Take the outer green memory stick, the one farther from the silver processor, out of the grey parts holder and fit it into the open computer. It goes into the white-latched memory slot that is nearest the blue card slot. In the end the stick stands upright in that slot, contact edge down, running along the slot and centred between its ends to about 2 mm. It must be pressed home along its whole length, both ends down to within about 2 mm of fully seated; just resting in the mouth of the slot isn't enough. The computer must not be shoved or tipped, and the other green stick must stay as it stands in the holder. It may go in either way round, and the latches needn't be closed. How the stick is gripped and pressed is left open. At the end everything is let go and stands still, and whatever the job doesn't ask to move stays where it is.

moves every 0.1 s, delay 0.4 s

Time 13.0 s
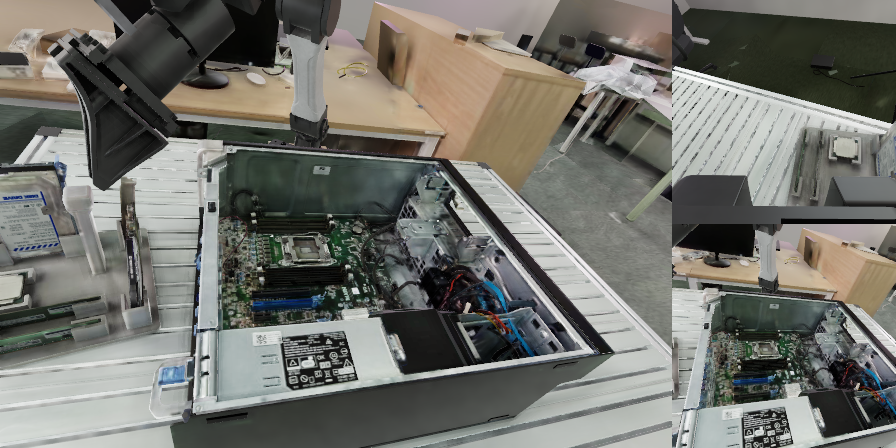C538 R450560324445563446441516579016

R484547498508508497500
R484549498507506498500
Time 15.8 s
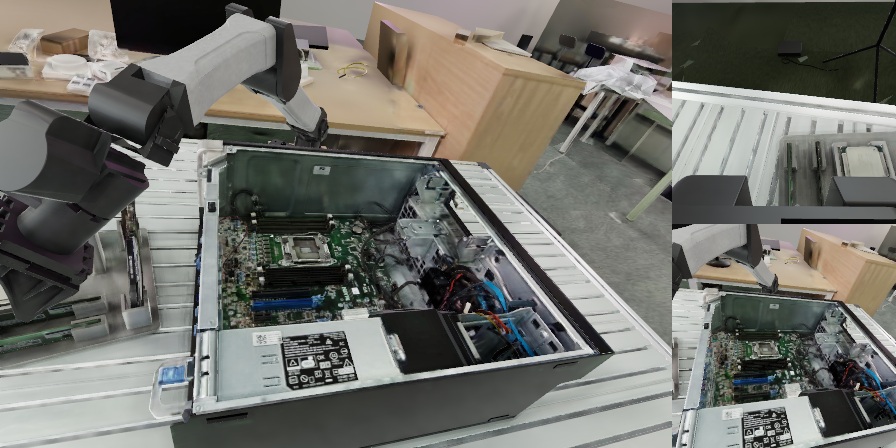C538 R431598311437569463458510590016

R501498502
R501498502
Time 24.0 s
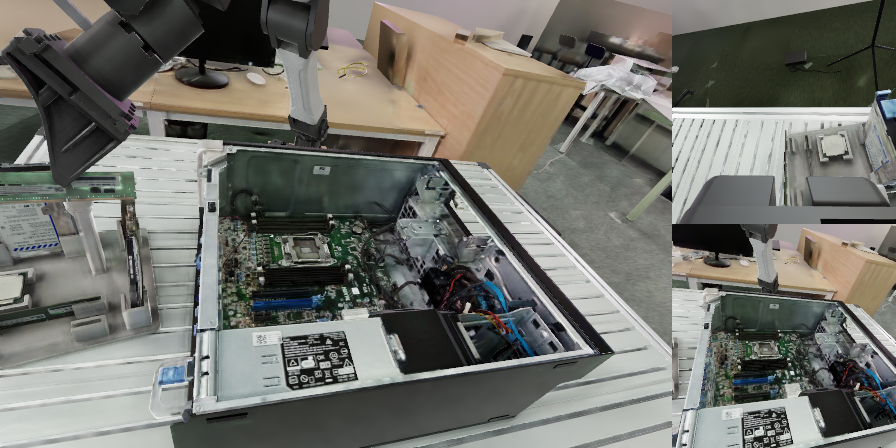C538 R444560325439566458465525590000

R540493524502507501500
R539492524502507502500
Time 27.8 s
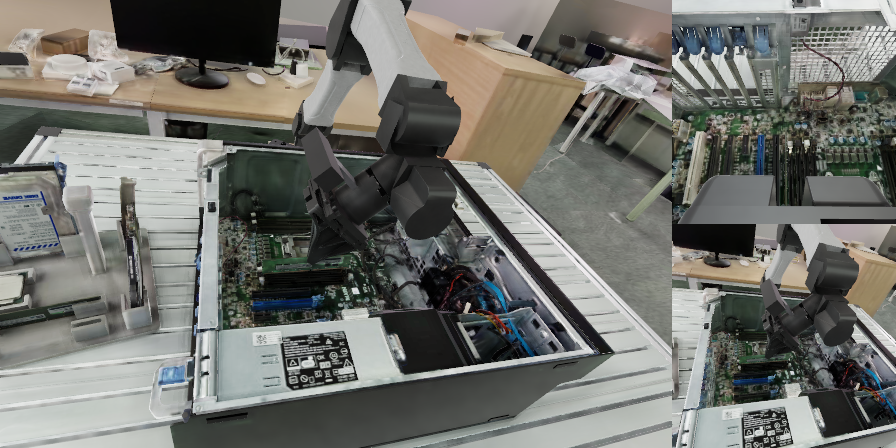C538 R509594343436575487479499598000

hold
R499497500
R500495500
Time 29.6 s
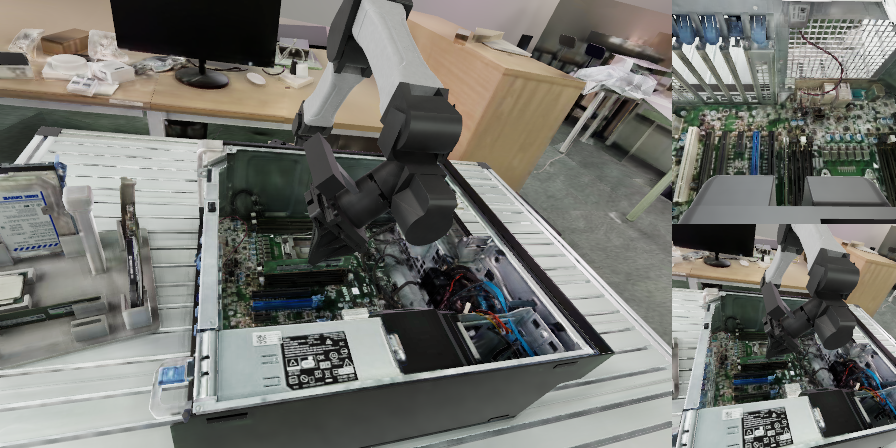C538 R509596344435575489479496598000

R502499500
R502499502
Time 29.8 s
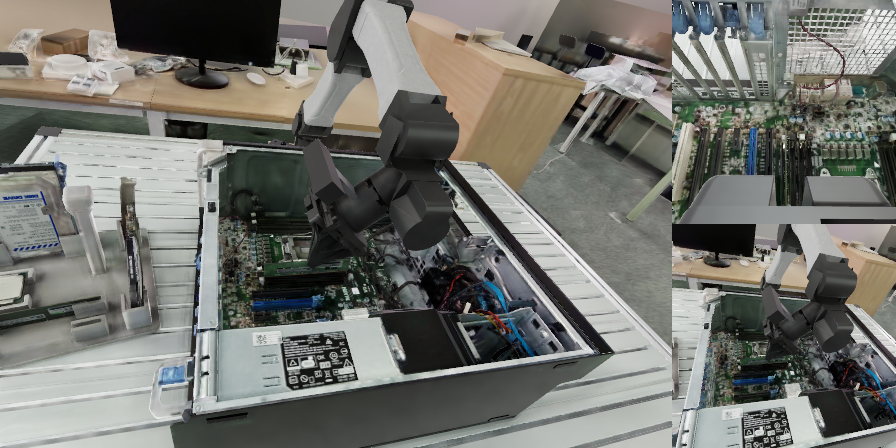C538 R510599345435575490478494597000

R502499502
R502499503
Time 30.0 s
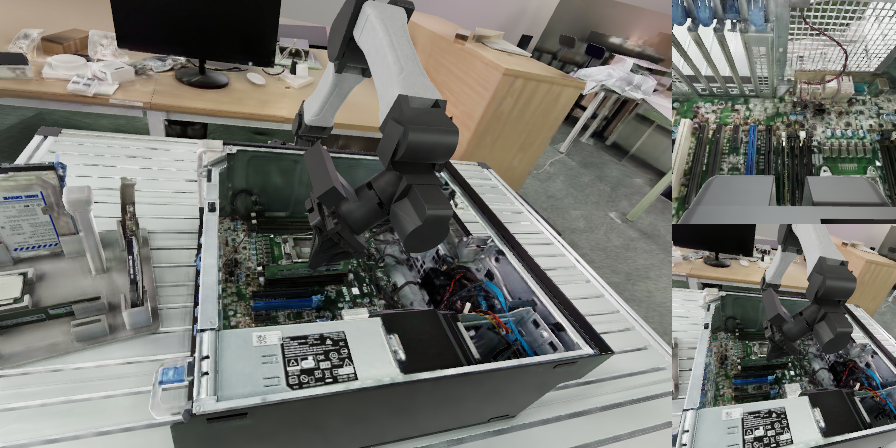C538 R510599345435575489477495597000

R501498503
R501497502
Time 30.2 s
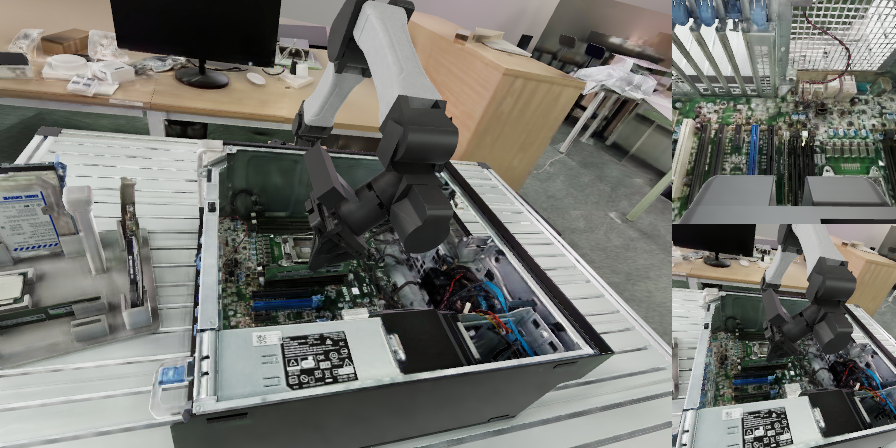C538 R510599345435575489477495597000

R501495500
R501495500
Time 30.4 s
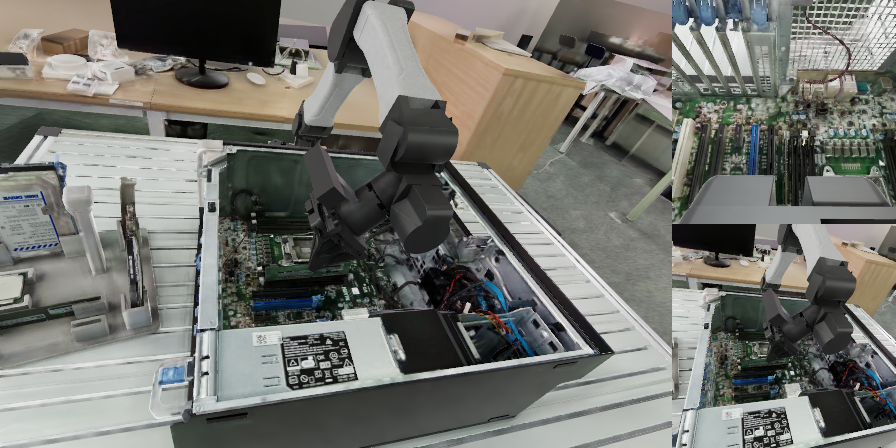C538 R510600345435575489477495597000

R501498500
hold
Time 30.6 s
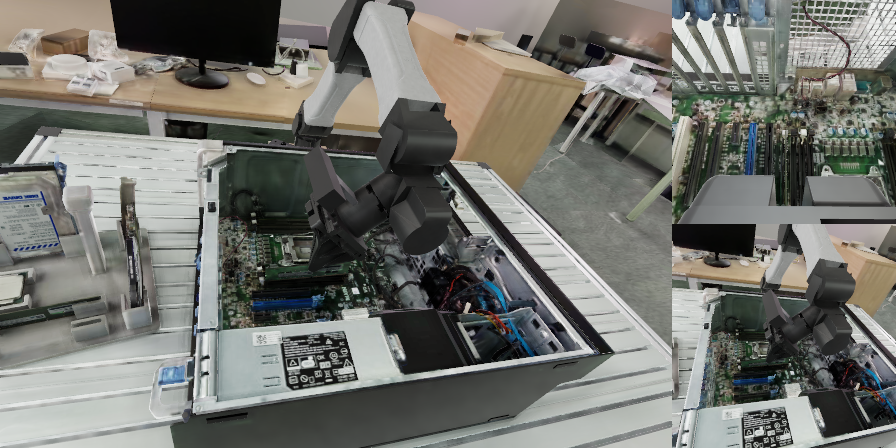C538 R510600345435575489477495597000

R500502501
hold
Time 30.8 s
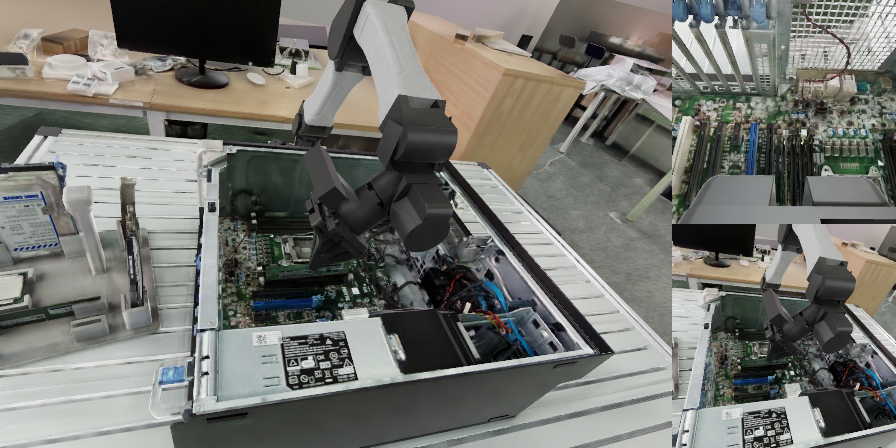C538 R510599345435575488476495597000

hold
hold
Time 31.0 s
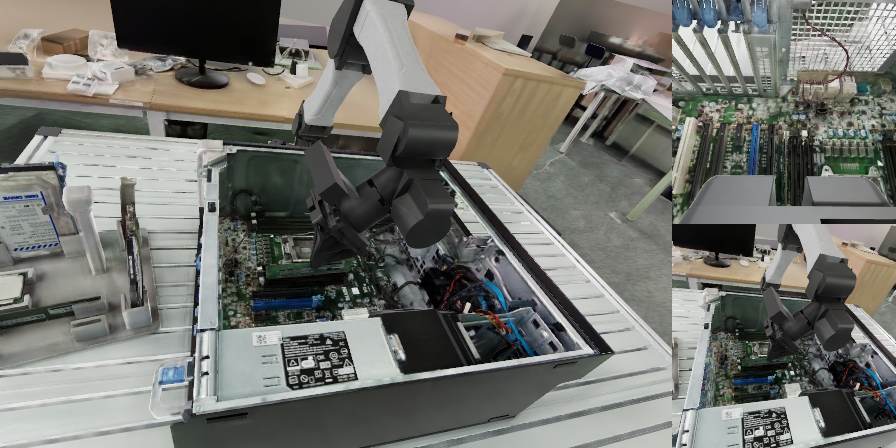C538 R511599345436575487476496597000

hold
R500502500
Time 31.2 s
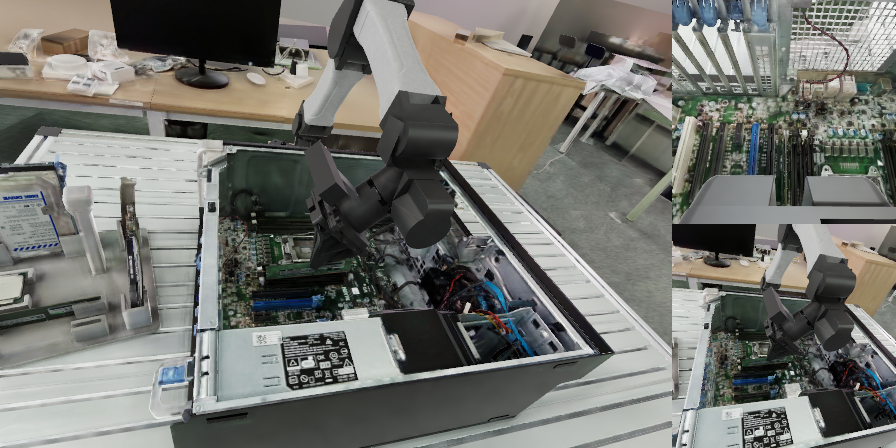C538 R511599345436576487476496597000

R500503500
R500505500
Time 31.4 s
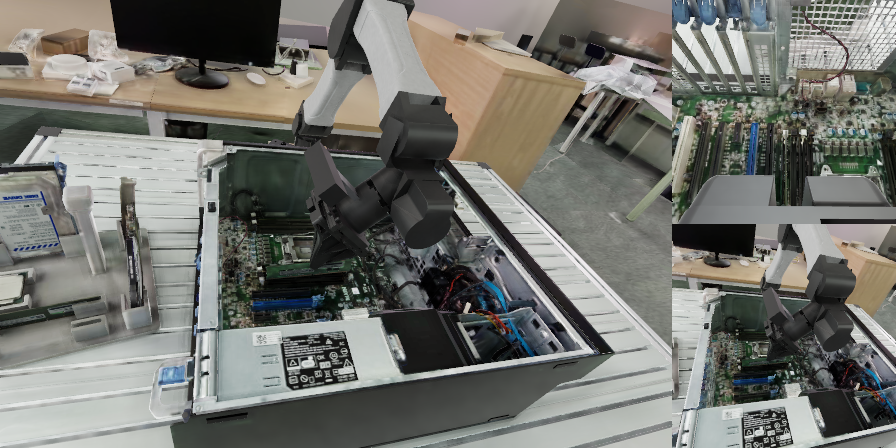C538 R511599345436576487476496597000

R500505500
R500506499
R500506499
R500505499
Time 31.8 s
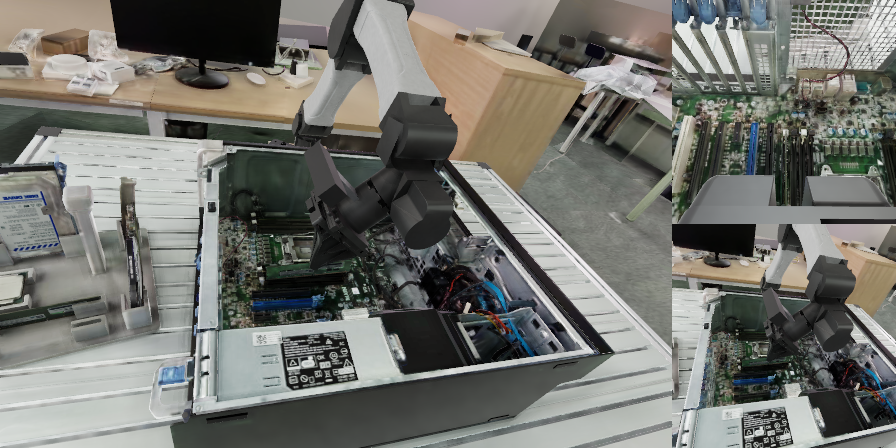C538 R511599346436576487476496597000

R500504500
R500503500
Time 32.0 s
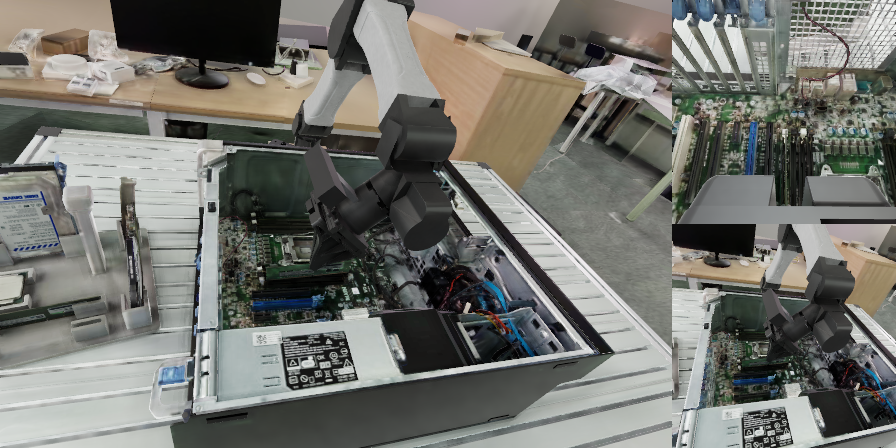C538 R511600346436576487476496597000

R500503500
R500503500
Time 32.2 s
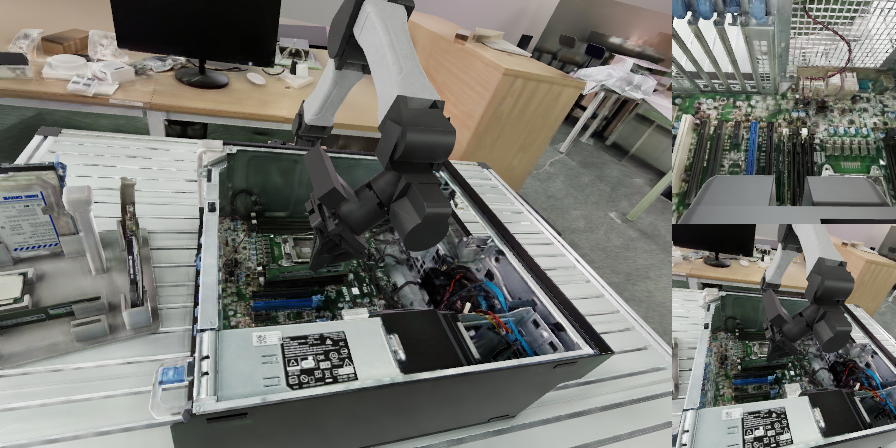C538 R511600345436576487476496597000

R500503500
R500503500
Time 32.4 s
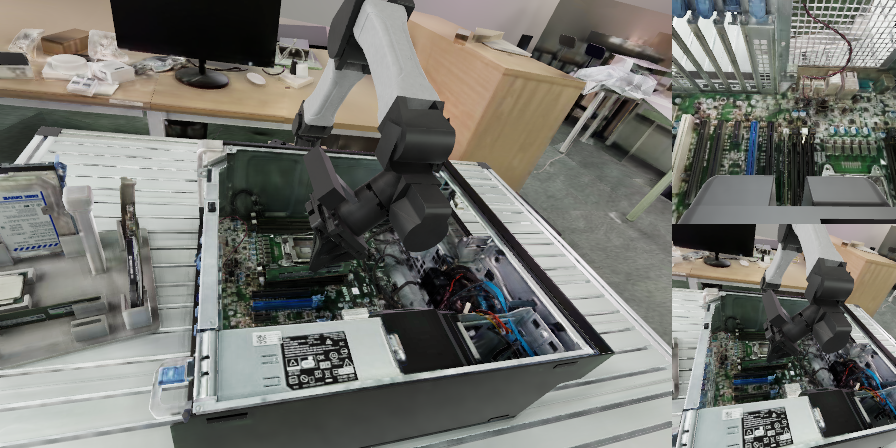C538 R511601345436576487476496597000

R500503500
R500503500
R500503500
R500503500
R500503500
R500502500
R498503500
R496503500
R496504500
R496504500
R496504500
R497505500
R497505500
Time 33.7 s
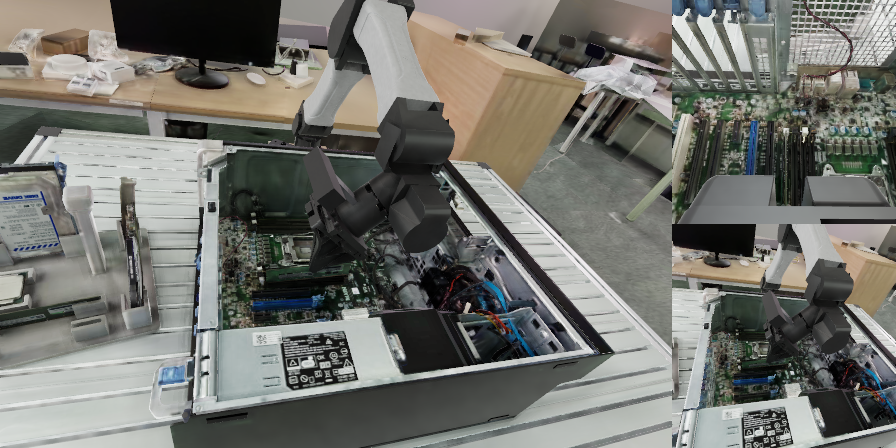C538 R511601345436576487476496597000

R497505500
R497504500
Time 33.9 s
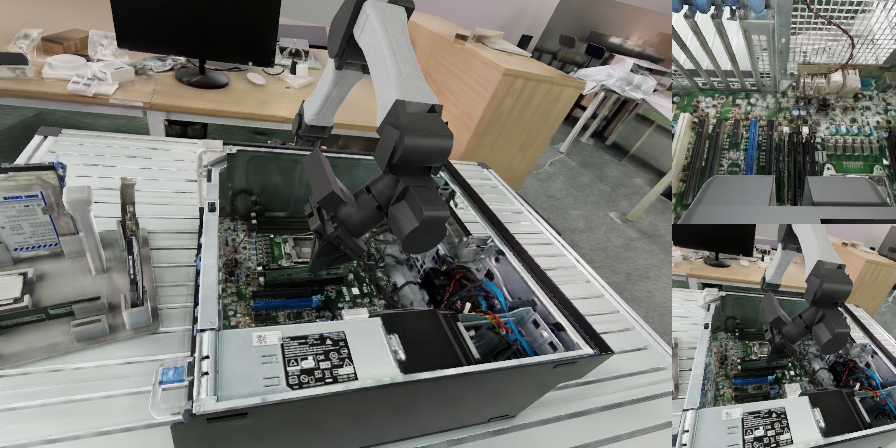C538 R511602345436576487476497597000

R497504500
R497504500
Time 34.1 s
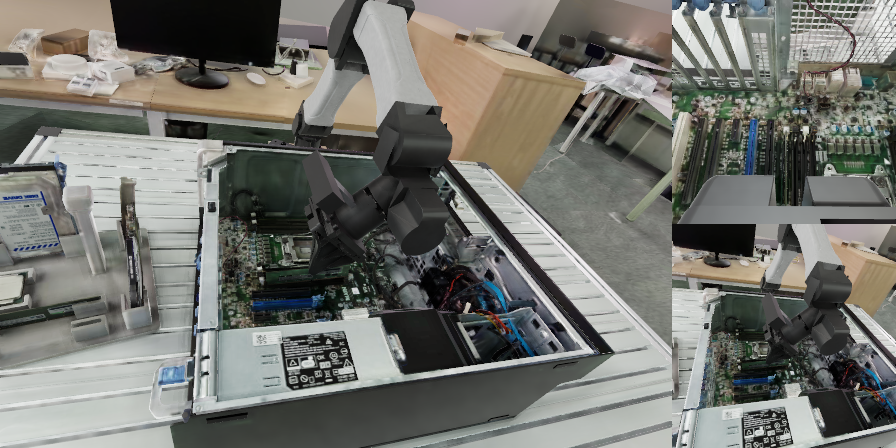C538 R511602345436576487476497597000

R497504500
R497504500
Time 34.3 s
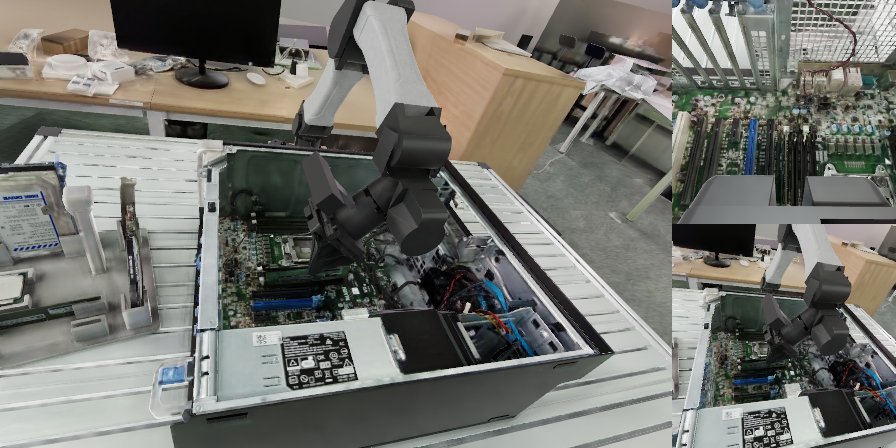C538 R511603345436576486475497597000

R497504500
R498504500
R499504500
R499504500
R499503500
R499503500
R499503500
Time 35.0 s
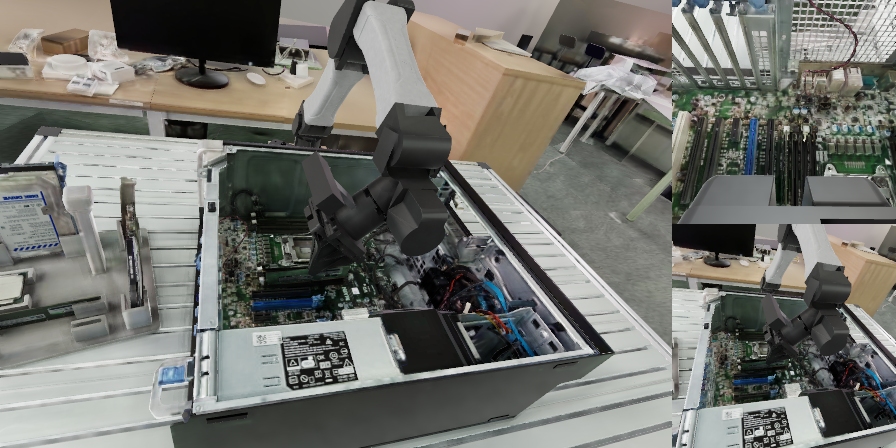C538 R511603345436576486475496597000

R499503500
R499503500
R499503500
R500503500
R499503500
R499501500
R499498500
hold
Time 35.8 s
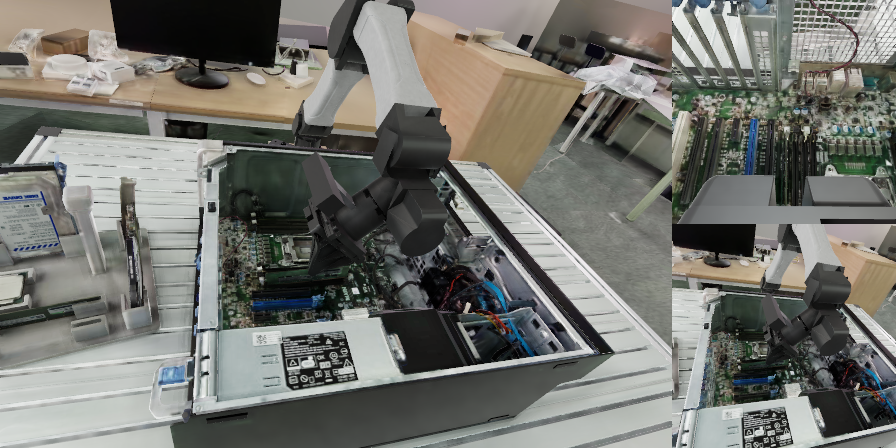C538 R511603345436575486475496597000

R500498500500502500500
hold
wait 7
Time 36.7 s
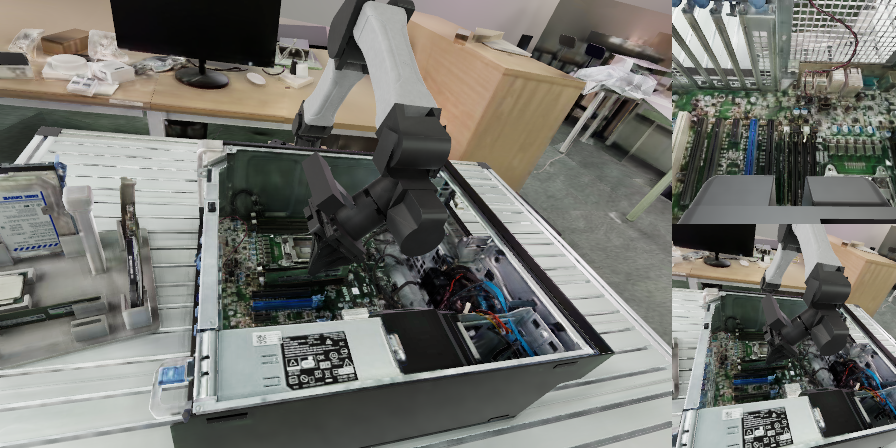C538 R510603345436575486475496597000

hold
hold
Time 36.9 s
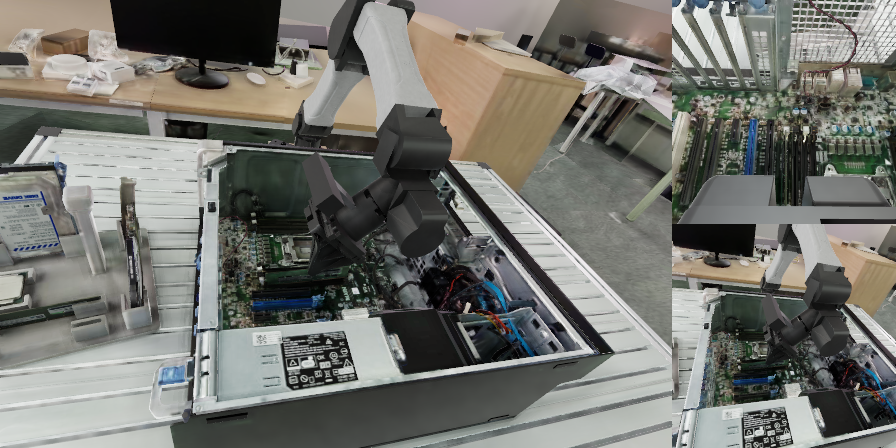C538 R510603345436575487476496597000

hold
hold
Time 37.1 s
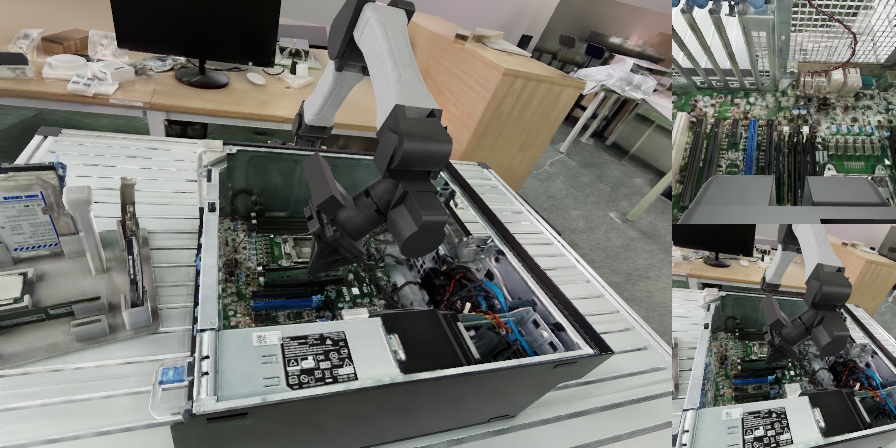C538 R510603345436575487476496597000

hold
R500500500
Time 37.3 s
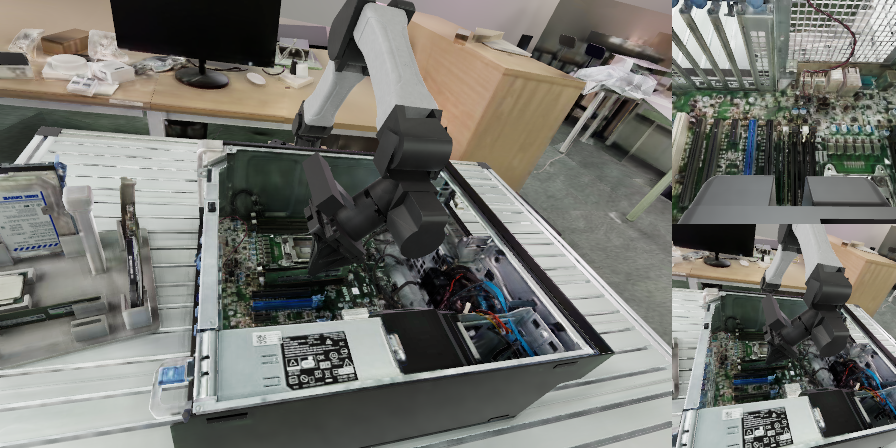C538 R510603345435575487476496597000

R500501500
R500502500
R500503500
R500504500
R500505500
R500505500
R500504500
R500505500
R500505500
R500505500
R500504500
R500504500
R500504500
R500503500
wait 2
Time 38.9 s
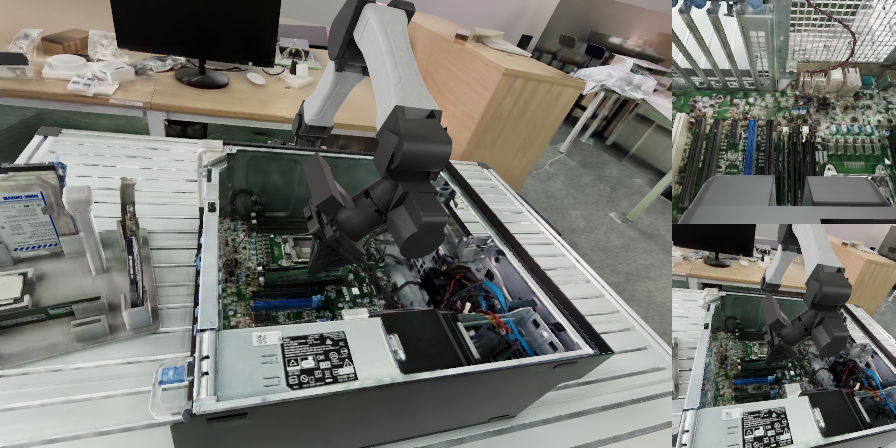C538 R510603345435575487477496597000

hold
hold
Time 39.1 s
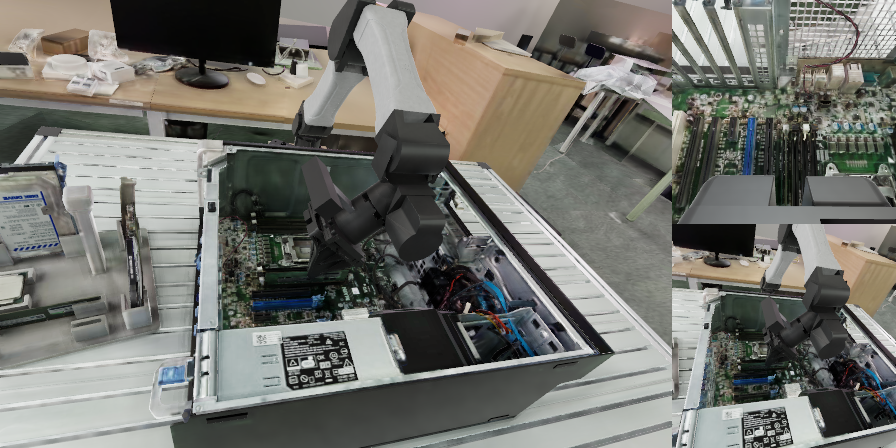C538 R511605345436575487477497597000

hold
hold
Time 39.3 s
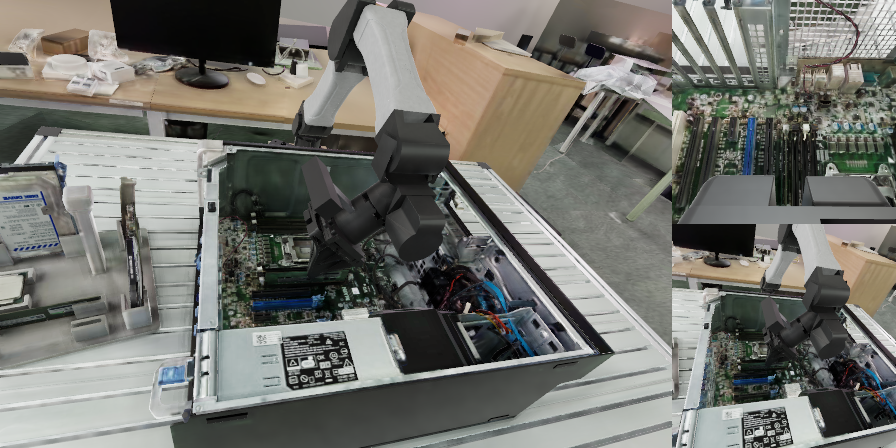C538 R510605345436575487476496597000

R500500500
R500501500
R500502500
R500503500
R500503500
R500503500
R500502500
R500503500
R500503500
R500503500
R500502500
R500502500
R500502500
R500502500
R500502500
R500502500
R500502500
R500502500500500500517
R500502500500500500517
R500501500500500500515
R501495500
R501495501
R500495501
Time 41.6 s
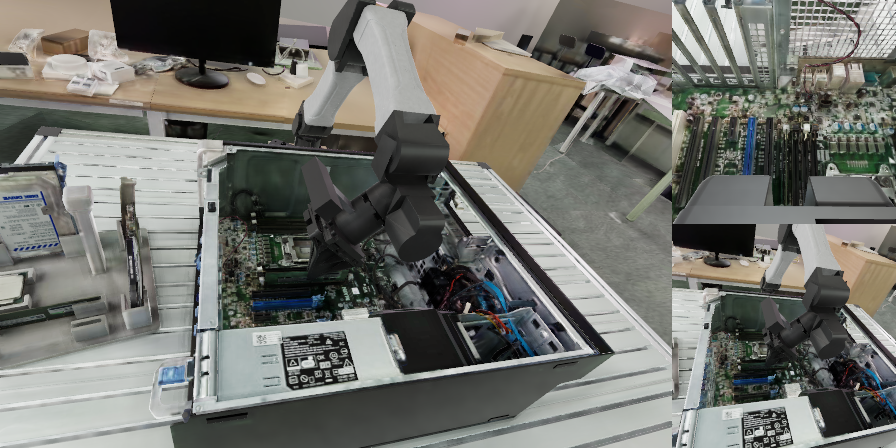C538 R510606345436575487476496597011

R500495501
R500485501
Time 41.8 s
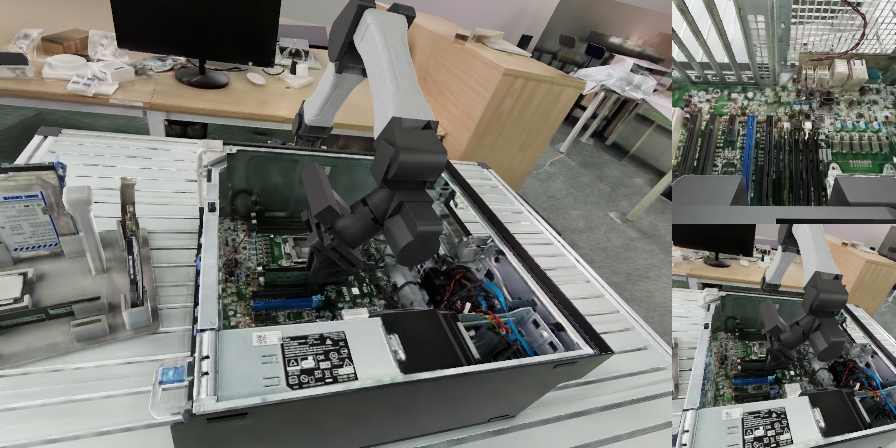C538 R510607345435575487476496597018

R500474501
R500464501500500499540
R501457498498500499540
R500447499498500499540
R500438501499500500522
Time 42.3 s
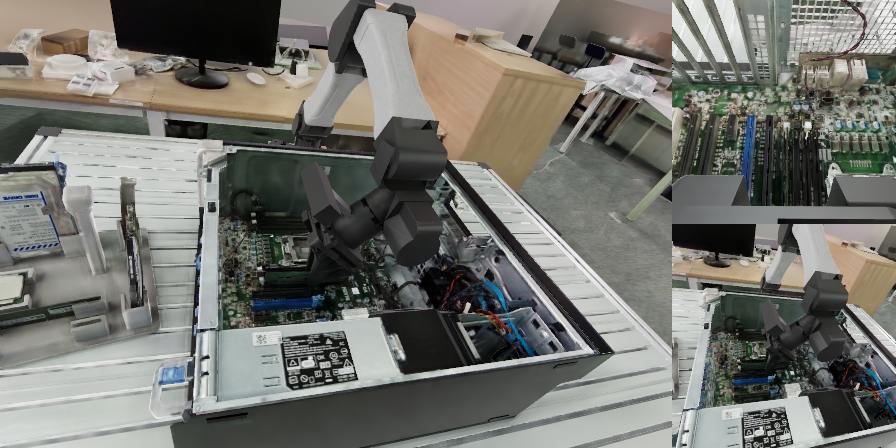C538 R510606346435575488476495597018

R500438502499500500509
R499445504
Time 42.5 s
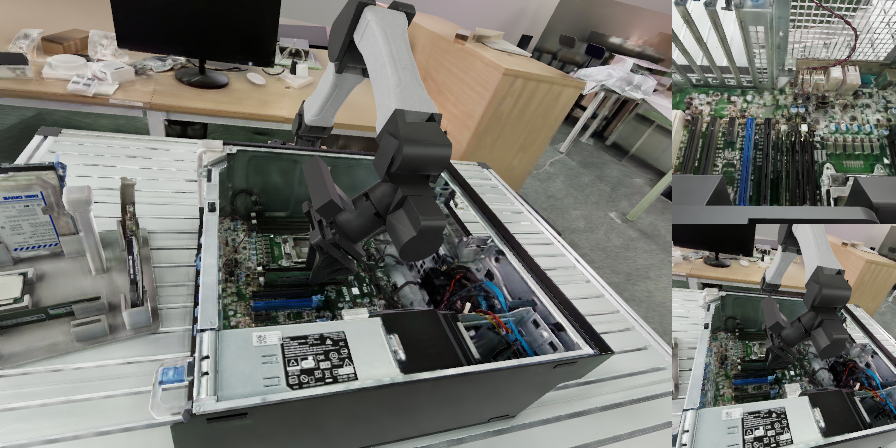C538 R511603346435576489476494597041

R497467509
R497483511503500501500
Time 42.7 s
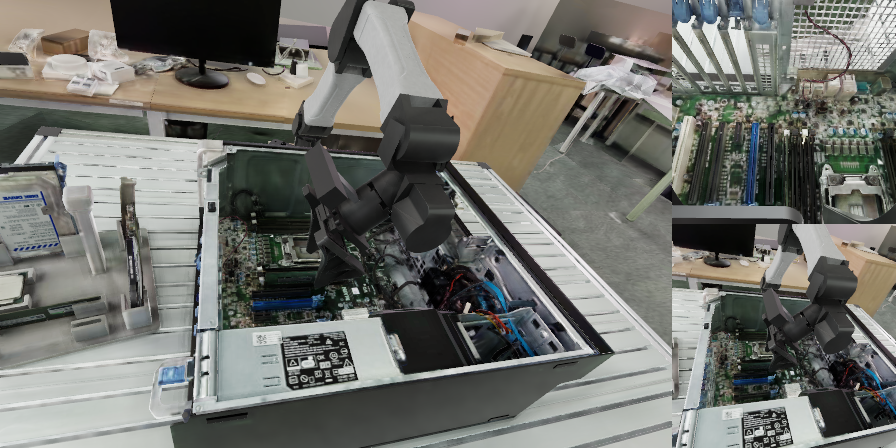C538 R511597345436576488477495597069

R497493509503500501500
R498495505
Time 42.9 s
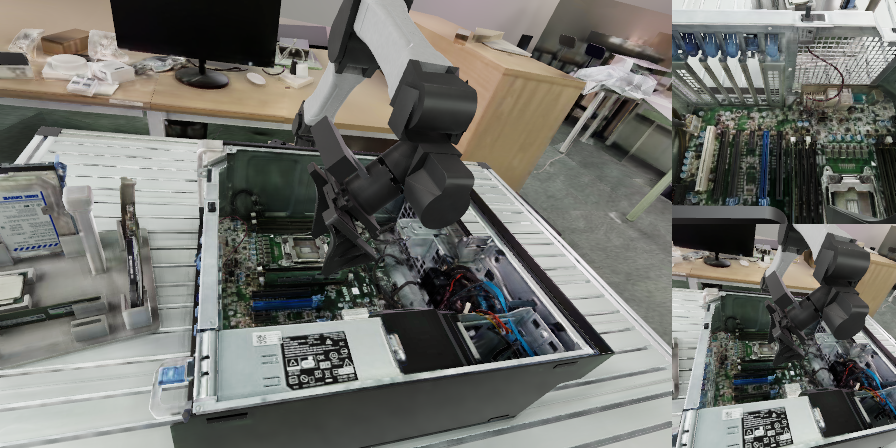C538 R511587343437576486476498597072

R499495503
R499495502
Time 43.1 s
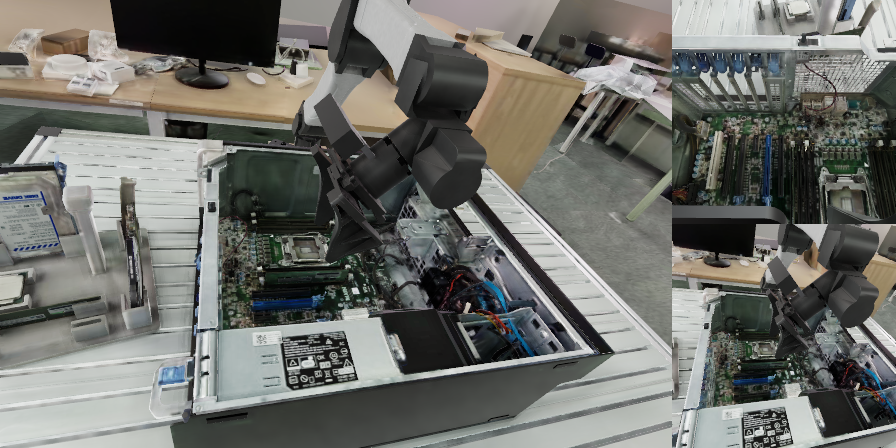C538 R511582344436576487476497597072

R500495501
R500495500
